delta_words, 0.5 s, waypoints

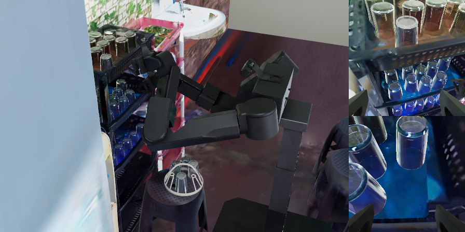R -163 1063 1813, -73 61 32, 40 1 92, 62. L -163 779 1516, -70 40 59, 64 -1 77, 71. Camera 1137, 0 56 83, 100 0 0

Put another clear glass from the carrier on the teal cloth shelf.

R right 73 up 45 near 20 tipaway 5 ccw 5 tipleft 13 close 1 L left 1 up 6 near 9 ccw 1 tipleft 1 open 1
